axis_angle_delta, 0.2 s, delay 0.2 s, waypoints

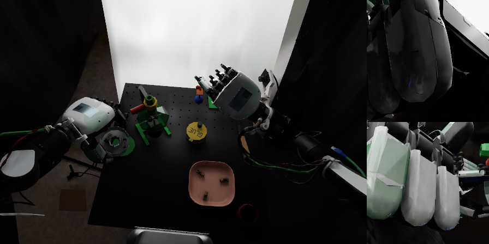R 547 -51 237, 34 78 -53, -1 -56 -83, 30, tips 38 100 70, 40 45 75, 24 75 5, 40 72 -8, 55 71 -20. L 407 173 159, -3 -52 -85, 95 -27 13, 71, tips 15 -120 83, 15 -24 86, 14 -73 18, 31 -74 7, 48 -74 -3. Camera 138 -16 740, 51 3 -86, 7 -100 1

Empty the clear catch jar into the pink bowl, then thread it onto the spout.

right position: 0.1 -0.1 0.0; rotation: -0.84 -0.52 0.17 0.3; gripper: 3.6; thumb: 0.0 -0.1 0.0; index: 0.0 0.1 0.0
left position: -1.6 -5.1 -1.0; rotation: 0.42 -0.24 -0.88 12.4; gripper: 2.7; thumb: 0.0 0.0 0.0
